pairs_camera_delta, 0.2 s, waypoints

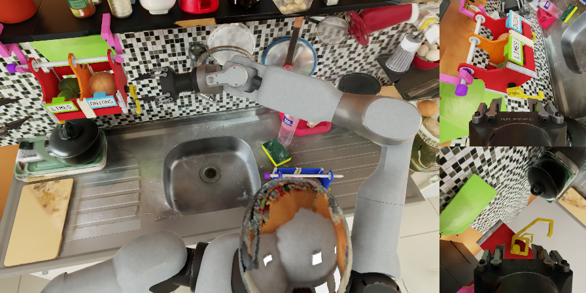R -232 -160 781, -97 8 25, 13 97 21, 48. L -498 -95 704, 49 -43 75, 9 89 45, 49. Camera 1127, 0 -55 -84

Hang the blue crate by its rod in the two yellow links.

R: position x=+0 y=+0 z=+0 grip=+2 | L: position x=+2 y=+0 z=-1 grip=+1
